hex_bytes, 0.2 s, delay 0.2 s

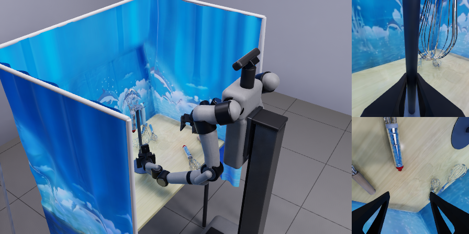R 64 1238 1675, -37 93 7, -92 -35 -18, 71. L -186 1270 1527, -34 1 94, 94 -2 34, 17. Camera 1378, 0 56 83, 100 0 0

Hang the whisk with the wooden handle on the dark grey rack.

8856A586C8FF7F66F5332800800800800800800DD9
